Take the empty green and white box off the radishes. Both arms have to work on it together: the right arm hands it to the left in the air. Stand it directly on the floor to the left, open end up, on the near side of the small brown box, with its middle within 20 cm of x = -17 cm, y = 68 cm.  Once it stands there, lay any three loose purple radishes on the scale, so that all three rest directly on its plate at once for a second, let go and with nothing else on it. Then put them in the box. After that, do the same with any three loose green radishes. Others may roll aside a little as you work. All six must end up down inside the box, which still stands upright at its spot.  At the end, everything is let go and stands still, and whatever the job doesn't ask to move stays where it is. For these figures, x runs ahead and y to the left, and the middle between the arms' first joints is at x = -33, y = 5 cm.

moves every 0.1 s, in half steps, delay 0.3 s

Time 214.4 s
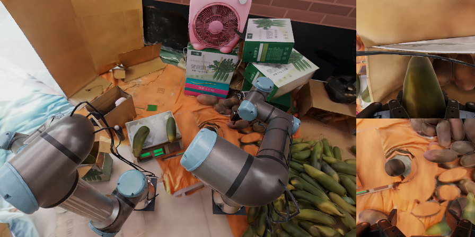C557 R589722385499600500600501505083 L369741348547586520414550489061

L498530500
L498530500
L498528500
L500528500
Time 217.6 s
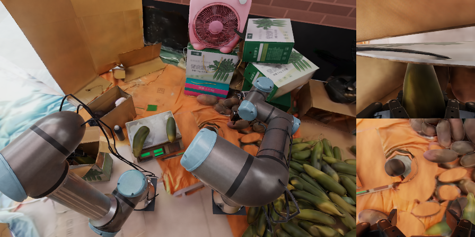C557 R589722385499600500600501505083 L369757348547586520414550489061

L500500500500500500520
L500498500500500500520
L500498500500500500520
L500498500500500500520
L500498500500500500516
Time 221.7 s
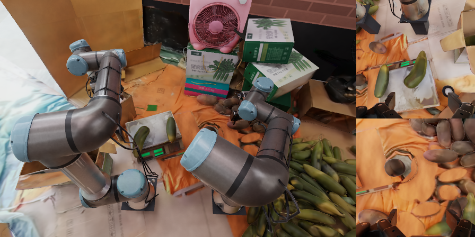C557 R589722385499600500600501505083 L421703405531591471405527485088

L692596548457516517500
L696604539457516517500
L697608535457514517500
L697610531457514517500
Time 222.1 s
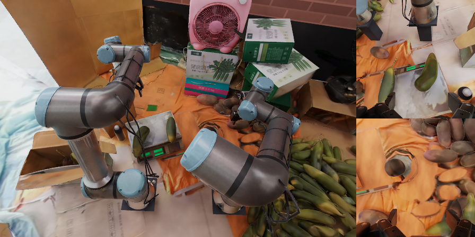C557 R589722385499600500600501505083 L443711416522586453402518487088

L697612531457514517500
L681616526461512515500
L664622524465512513500
L630632518473510510500
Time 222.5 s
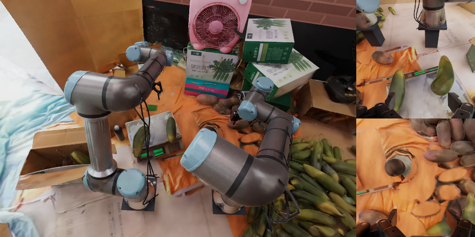C557 R589722385499600500600501505083 L466723420513577438401509491088

L601640514479508508500
L567650507486504507500
L540656503492502505500
L522638500
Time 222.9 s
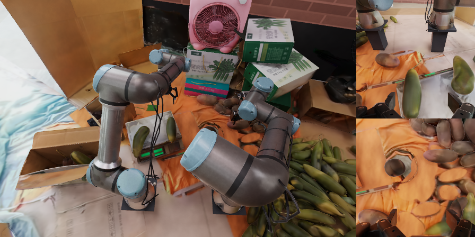C557 R589722385499600500600501505083 L485737424505568426400503495088

L512618499
L506582498
L502552498
L502530498
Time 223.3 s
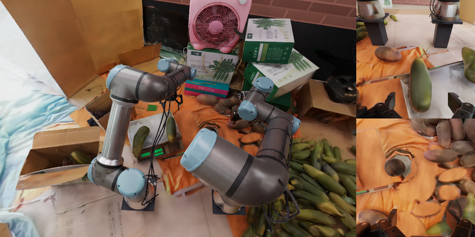C557 R589722385499600500600501505083 L492754425503565424400500496088

L500518498
L500510498
hold
hold
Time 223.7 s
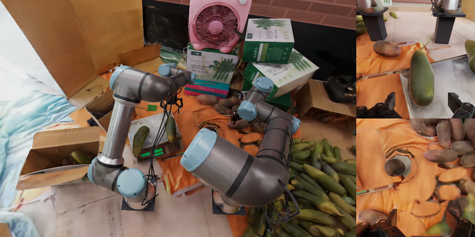C557 R589722385499600500600501505083 L492762425503565424400500496088

L500496498
L500494500
L500494500
L500494500
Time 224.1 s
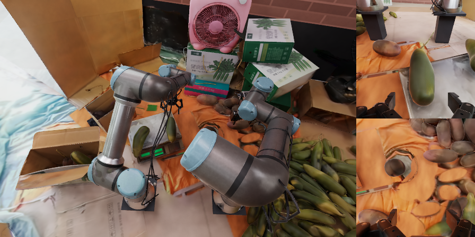C557 R589722385499600500600501505083 L492764424503564423400500496088

L500494502
L502496502
hold
hold
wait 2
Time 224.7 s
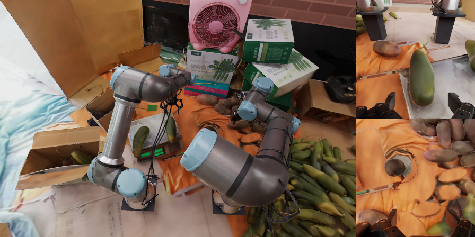C557 R589722385499600500600501505083 L492763424503564423400500496088

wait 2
L497510492490500499500
L497520486482502499500
L494540470462502499500
L489558459444502498500
L490566447442502498500
L491568436442502498500
L493556430458500499500
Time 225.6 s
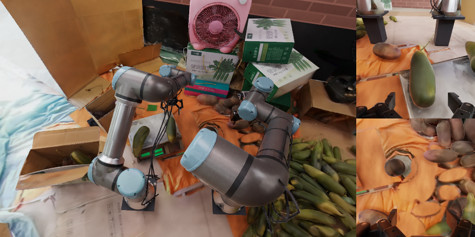C557 R589722385499600500600501505083 L492765423503559419400500497088

L494542426470500500500
L497526430482500499500
L499516432490500501500
L500510448
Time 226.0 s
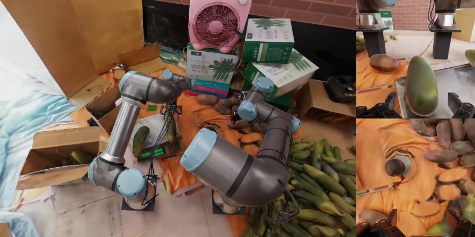C557 R589722385499600500600501505083 L491772416502540408400500497088

L499502466
L498500480498500500460
L499500488498500500460
L500500494498500500460
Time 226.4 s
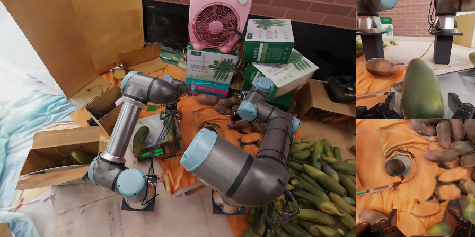C557 R589722385499600500600501505083 L491775409502534406400500497088

L500500496
L500500496500500500460
L498500496500500500460
L498500496500500500460
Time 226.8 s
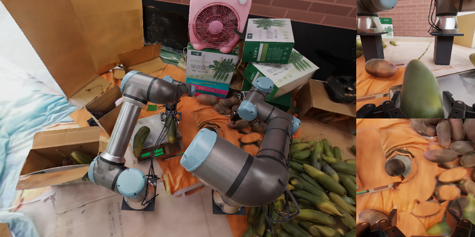C557 R589722385499600500600501505083 L491775407502534406400500497068

L498500498500500500460
hold
hold
hold
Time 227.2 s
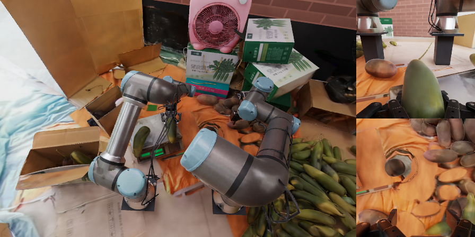C557 R589722385499600500600501505083 L491775407503534406400500497062

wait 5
L498480500
L498462500
L500420500
L500382500
L496352496504500500490
L491334493508498499490
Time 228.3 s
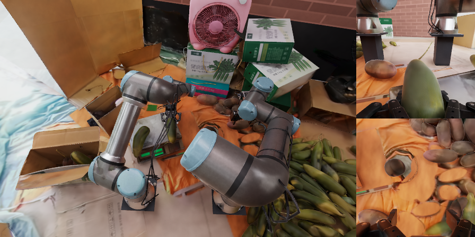C557 R589722385499600500600501505083 L491773407502534406400500497062

L476320480522496496490
L461312467534492495490
L444310452546490495490
L431310443554486494490
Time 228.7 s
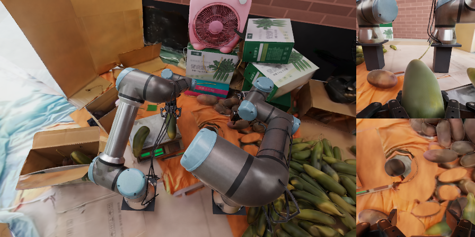C557 R589722385499600500600501505083 L491757407503535406400500497062

L415322434560486493490
L400336427562486493490
L378360423562486491490
L361380418560486491490
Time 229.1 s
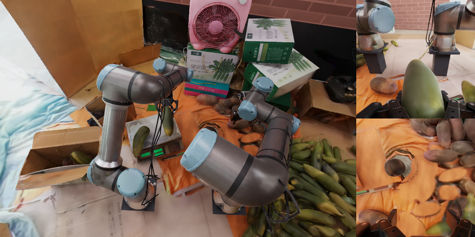C557 R589722385499600500600501505083 L485734402507550414400503494062

L341404414558486492490
L325422411556486494490
L315434410556486494490
L308442408554486494490
